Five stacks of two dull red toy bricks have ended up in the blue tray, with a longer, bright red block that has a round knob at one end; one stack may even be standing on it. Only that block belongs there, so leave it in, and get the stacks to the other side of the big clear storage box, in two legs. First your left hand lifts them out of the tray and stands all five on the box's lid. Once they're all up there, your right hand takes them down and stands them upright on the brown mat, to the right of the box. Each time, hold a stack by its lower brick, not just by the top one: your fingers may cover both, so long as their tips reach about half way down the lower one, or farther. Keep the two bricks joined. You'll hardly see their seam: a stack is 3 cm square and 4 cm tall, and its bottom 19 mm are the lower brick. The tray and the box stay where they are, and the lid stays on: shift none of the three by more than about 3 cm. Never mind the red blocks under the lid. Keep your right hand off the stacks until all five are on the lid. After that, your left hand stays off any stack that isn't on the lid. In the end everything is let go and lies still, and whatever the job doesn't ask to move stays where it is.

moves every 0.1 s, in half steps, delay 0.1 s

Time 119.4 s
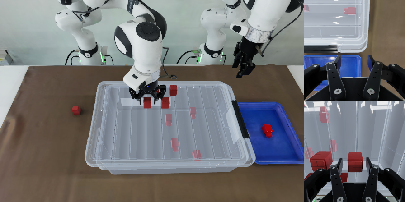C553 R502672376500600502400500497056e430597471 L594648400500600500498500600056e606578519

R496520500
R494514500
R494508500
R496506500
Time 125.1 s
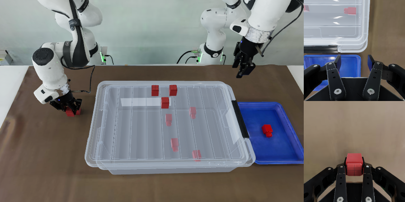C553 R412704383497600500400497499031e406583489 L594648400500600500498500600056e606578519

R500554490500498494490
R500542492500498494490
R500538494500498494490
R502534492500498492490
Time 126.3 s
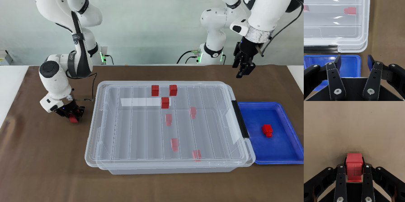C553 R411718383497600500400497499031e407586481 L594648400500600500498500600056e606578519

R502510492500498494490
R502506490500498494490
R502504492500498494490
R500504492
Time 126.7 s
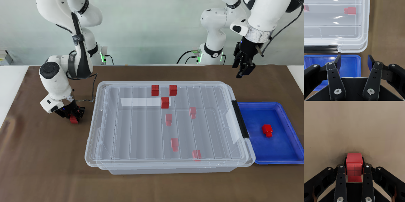C553 R411719383498600500400498499031e407587481 L594648400500600500498500600056e606578519

R502504492
R504502492
R504500494
R504500494
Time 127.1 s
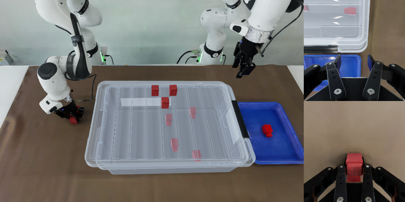C553 R411720382500600500400500498031e407587480 L594648400500600500498500600056e606578519

hold
hold
hold
hold
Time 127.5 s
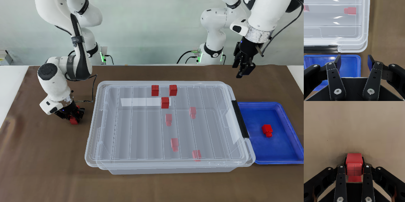C553 R412720382500600500400500498031e407587479 L594648400500600500498500600056e606578519

hold
R500498502502500500525
R500500502502500500525
R500500502502500500525
R500500502500500500515
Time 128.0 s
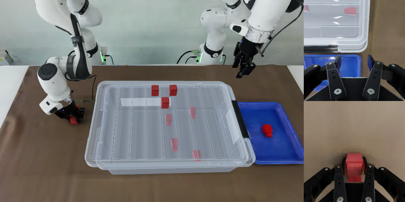C553 R412720382500600500400500498047e407587479 L594648400500600500498500600056e606578519

R500482502
R500464502
R500430502
R502400506
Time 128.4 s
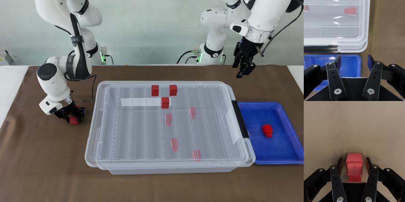C553 R412719381500600500400500498056e407587480 L594648400500600500498500600056e606578519

R512362510
R522338515
R535328519
R545328521
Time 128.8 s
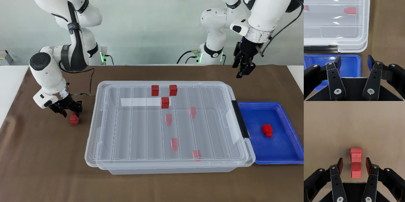C553 R413702380501600501400501497056e407584487 L594648400500600500498500600056e606578519

R559336524
R569346522498506502500
R589366523498506504500
R605382523500508504500
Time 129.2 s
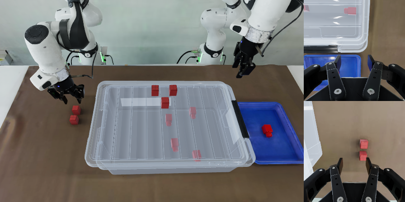C553 R423677382501600501400502496056e407581497 L594648400500600500498500600056e606578519

R605412521500508504500
R597436519498508504500
R588458517498508504500
R584472514498508504500
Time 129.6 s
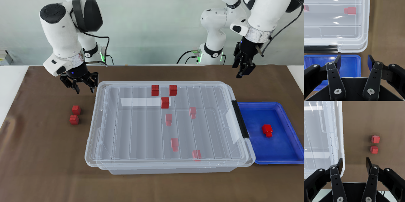C553 R440664384501600501400501496056e409580499 L594648400500600500498500600056e606578519

R584478514500508504500
R588482513500508504500
R590486509500508502500
R592488505498508502500
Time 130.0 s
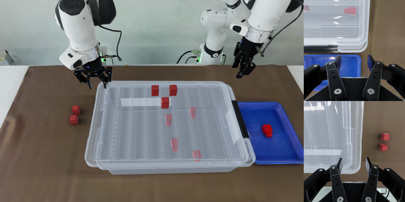C553 R453660387501600501400501496056e411581499 L594648400500600500498500600056e606578519

R592488505500508502500
R594488505500508504500
R588488505500508504500
R578488500498508504500
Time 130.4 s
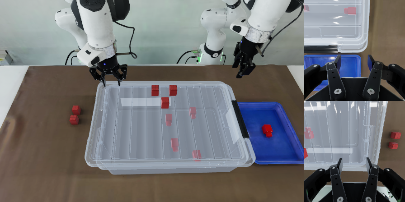C553 R467658389502600501400502497056e413581496 L594648400500600500498500600056e606578519

R564490498498508504500
R538494495498508504500
R528494495498508506500
R522494495498508506500
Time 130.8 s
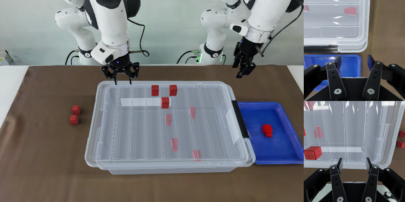C553 R478657390503600501400503497056e416583493 L594648400500600500498500600056e606578519

R524494497498506506500
R522496497496506506500
R520496497496506506500
R518496497496508506500
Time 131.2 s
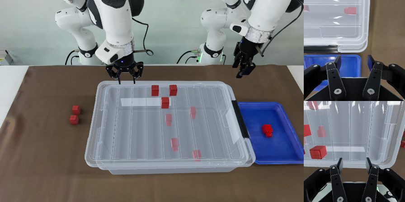C553 R481656391503600502400503497056e417583492 L594648400500600500498500600056e606578519

R516496494496508508500
R516496494496508508500
R510498494496508508500
R502500492496506508500
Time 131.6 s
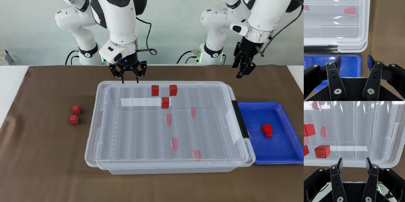C553 R485656391503600502400503497056e418584491 L594648400500600500498500600056e606578519

R496500492496506508500
R494500492496506508500
R494498492496506508500
R494498492496506508500
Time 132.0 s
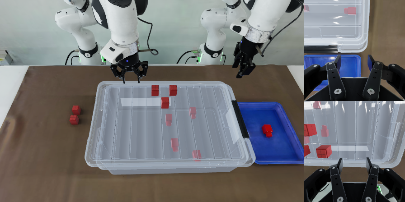C553 R485656391503600502400503497056e418584491 L594648400500600500498500600056e606578519

R496500494496506506500
R498500496496504504500
R496502496
R496500496
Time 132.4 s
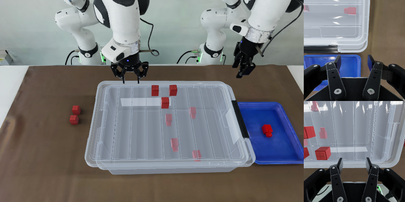C553 R485656391500600501400500500056e418584490 L594648400500600500498500600056e606578519

R498500498
hold
hold
hold
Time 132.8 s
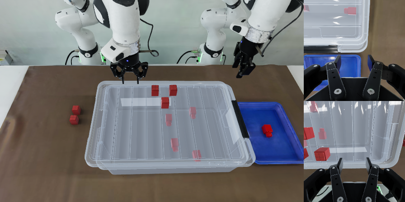C553 R485656390500600500400500500056e419584490 L594648400500600500498500600056e606578519

R504478500
R508454500
R536452503
R562458510
R586480512
R598498511
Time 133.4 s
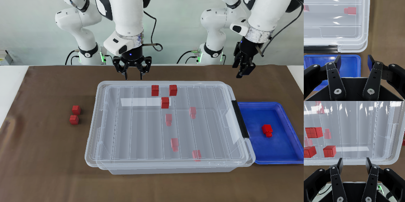C553 R490649391501600498400501500056e420585490 L594648400500600500498500600056e606578519

R596522505
R590538503
R572558500504502502500
R556572498
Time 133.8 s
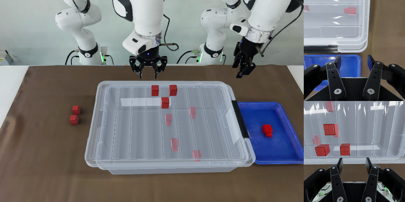C553 R504652393500600499400500500056e425588485 L594648400500600500498500600056e606578519

R536578495
R520574497
R508566500
R500544504
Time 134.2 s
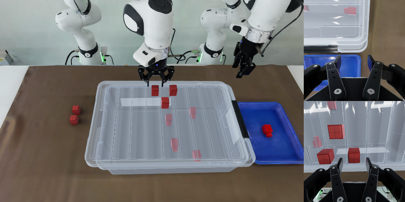C553 R510663392500600500400500501056e429591481 L594648400500600500498500600056e606578519

R496534506
R496528506
R496528506
R494528506
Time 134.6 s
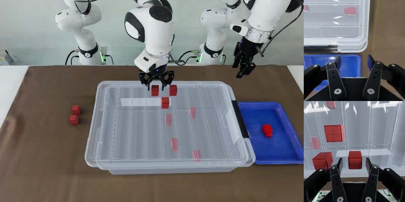C553 R511669392500600500400500501056e429591480 L594648400500600500498500600056e606578519

R494526506
R494526504
R494524504
R494524502
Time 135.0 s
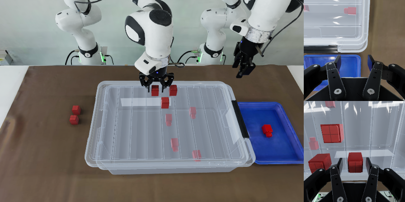C553 R511672392500600500400500501056e429591480 L594648400500600500498500600056e606578519

R494520502
R494514502
R494508502
R494506502
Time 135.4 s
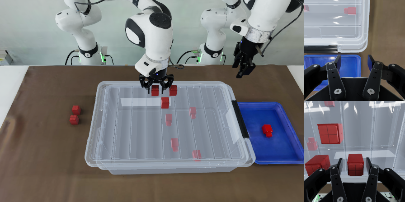C553 R511674393499600500400499501056e429591480 L594648400500600500498500600056e606578519

R494504502
R494504502
R494502502
R494498502
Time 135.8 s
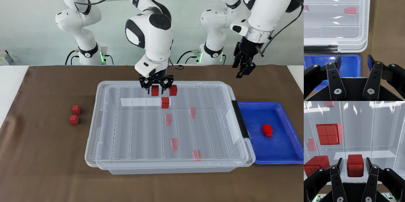C553 R510675392500600500400500501056e429591480 L594648400500600500498500600056e606578519

R496496504
R498496504
R498496504
R498496504
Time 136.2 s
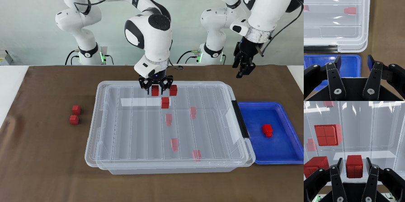C553 R510675392500600500400500501056e429591480 L594648400500600500498500600056e606578519

R498496504
R498496502
hold
hold
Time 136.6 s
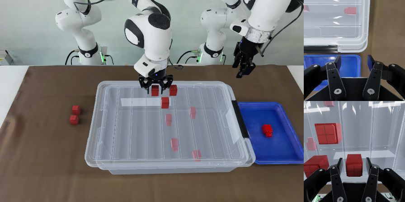C553 R510675393500600500400500501056e429591480 L594648400500600500498500600056e606578519

hold
hold
R500502500500500500460
R500502500500500500460
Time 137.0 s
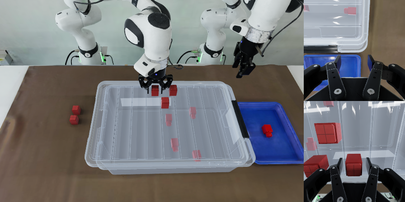C553 R510675393500600500400500501055e429591480 L594648400500600500498500600056e606578519

R500502500500500500460
R500502498500500500463
R500500498500500500469
R500500498500500500469
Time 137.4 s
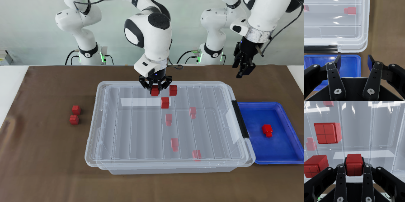C553 R510675393500600500400500501031e429591480 L594648400500600500498500600056e606578519

R500482498500500500469
R500464498
R480438493
R460420491
R434428484
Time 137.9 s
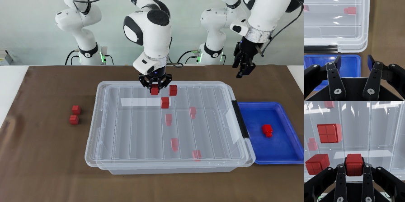C553 R509671392500600499400500502031e428590481 L594648400500600500498500600056e606578519

R416446482
R409470479504494500490
R406488483506494498490
R406498489508494498490
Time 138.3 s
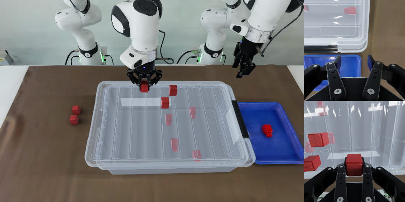C553 R497663388498600497400499503031e424588484 L594648400500600500498500600056e606578519

R408500493508494496490
R410498495506494494490
R412496495506494494490
R414494494504494494490
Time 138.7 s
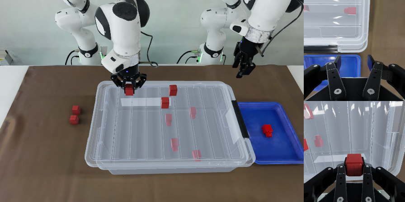C553 R481663384497600499400497502031e420586486 L594648400500600500498500600056e606578519

R416494492504496492490
R418494490502496492490
R418496490502494492490
R418496490502494492490
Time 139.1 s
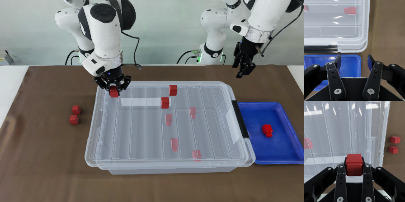C553 R466663381496600499400496502031e416584489 L594648400500600500498500600056e606578519

R418496488504494492490
R418498488504494492490
R420500486502494492490
R422506486502494492490
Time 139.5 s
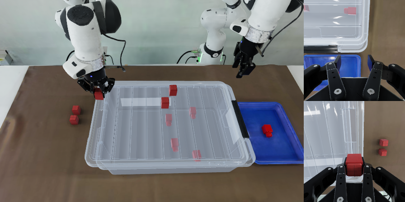C553 R452663377496600499400496502031e413583490 L594648400500600500498500600056e606578519

R424512486502494492490
R426524486502494492490
R430532486502494490490
R434544486502494490490
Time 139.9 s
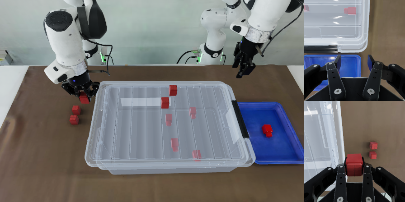C553 R438666374496600499400496501031e410583490 L594648400500600500498500600056e606578519

R438552486502496490490
R446562486502496492490
R452570485502496492490
R460578483502494492490
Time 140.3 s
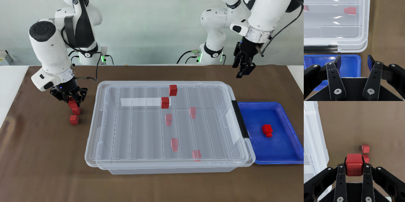C553 R426673373497600500400497501031e408583489 L594648400500600500498500600056e606578519

R467584479502494492490
R469590479502494492490
R469592477502494492490
R473594479502496492490
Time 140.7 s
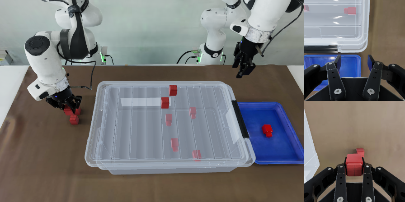C553 R418685372497600500400497500031e407584486 L594648400500600500498500600056e606578519

R475594479502496492490
R479596479502496494490
R483598481502496494490
R493594482500496494490
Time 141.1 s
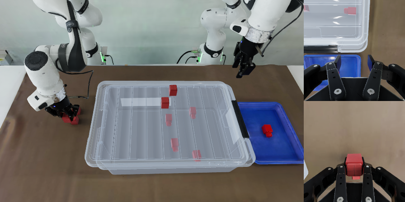C553 R413698370497600500400497500031e407586481 L594648400500600500498500600056e606578519

R498586484500496494490
R502572486502496494490
R504548486502496494490
R506538486502496494490
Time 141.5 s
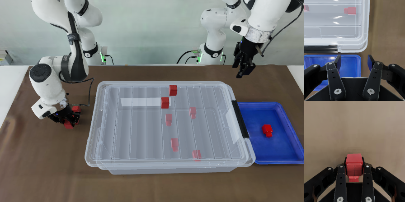C553 R411710370497600500400497499031e407589476 L594648400500600500498500600056e606578519

R506534486500496494490
R506532486500498494490
R506534488500498494490
R506532488502498494490
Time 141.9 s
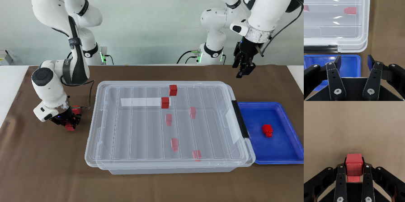C553 R411714370497600500400497499031e407590474 L594648400500600500498500600056e606578519

R506530488502498494490
R506530486502498494490
R504530486500498494490
R504524486500498494490
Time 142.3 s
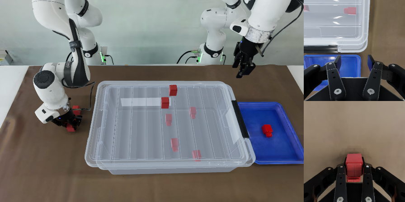C553 R411717370497600500400497499031e407591472 L594648400500600500498500600056e606578519

R504518486500498494490
R506512488500498494490
R506510488500496494490
R506510488502496494490
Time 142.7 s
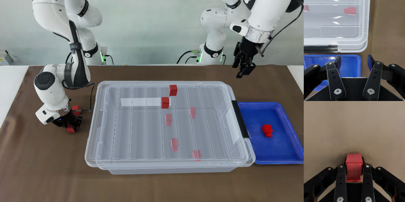C553 R411719370498600500400498499031e407592471 L594648400500600500498500600056e606578519

R504508490
R502506488
R502504488
R502500490
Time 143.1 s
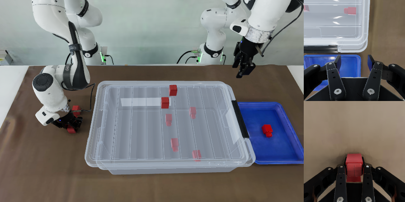C553 R411720369500600500400500498031e407592471 L594648400500600500498500600056e606578519

R502500496
hold
R502500504
R502500506
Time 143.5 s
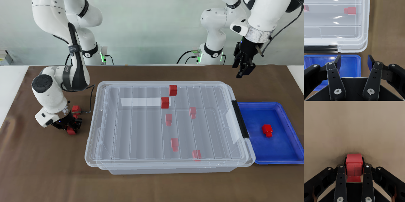C553 R412720367500600500400500498031e407593470 L594648400500600500498500600056e606578519

R500500506
R502500504
R502500504
R500500504
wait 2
R500502504500500500525
